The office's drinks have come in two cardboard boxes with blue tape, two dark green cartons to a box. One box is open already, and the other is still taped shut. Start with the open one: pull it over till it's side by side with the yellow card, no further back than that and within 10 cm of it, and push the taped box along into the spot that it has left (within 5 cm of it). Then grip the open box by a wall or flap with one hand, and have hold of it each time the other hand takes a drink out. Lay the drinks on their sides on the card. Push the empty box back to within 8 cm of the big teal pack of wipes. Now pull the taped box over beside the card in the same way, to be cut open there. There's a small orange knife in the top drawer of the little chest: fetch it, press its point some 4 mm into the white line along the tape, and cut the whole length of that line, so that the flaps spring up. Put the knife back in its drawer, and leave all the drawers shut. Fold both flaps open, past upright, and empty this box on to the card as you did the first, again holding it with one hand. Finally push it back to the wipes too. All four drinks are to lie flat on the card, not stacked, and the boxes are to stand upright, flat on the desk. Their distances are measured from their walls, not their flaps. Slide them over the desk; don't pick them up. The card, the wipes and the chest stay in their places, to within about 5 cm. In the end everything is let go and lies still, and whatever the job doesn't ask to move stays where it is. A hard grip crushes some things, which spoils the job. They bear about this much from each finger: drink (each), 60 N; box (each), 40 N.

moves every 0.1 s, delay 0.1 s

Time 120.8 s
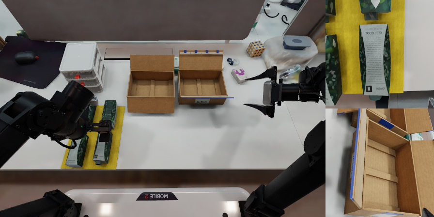C560 R577633345418547534498440580086 L444635304500597524600501497087

R501492497
R501492498
R501491498
R502492498
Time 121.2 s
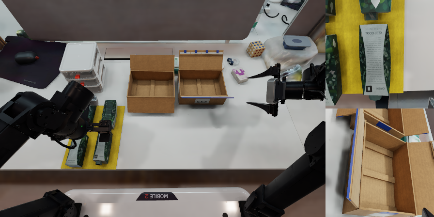C560 R578630345418547534498440580086 L444635304500597524600501497087

R501493498
R501496499
hold
hold
